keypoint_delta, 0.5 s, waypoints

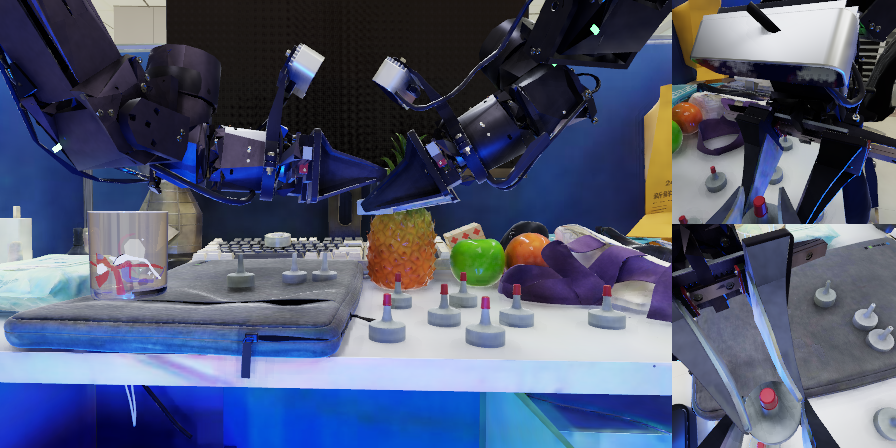R 39 -3 452, -82 51 26, 31 2 95, 32. L 33 -32 453, 98 8 18, 19 -2 -98, 21. Camera 116, 0 3 100, 100 0 0

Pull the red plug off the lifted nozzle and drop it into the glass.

R500501500508499529488497469 L501495501496501523504501481
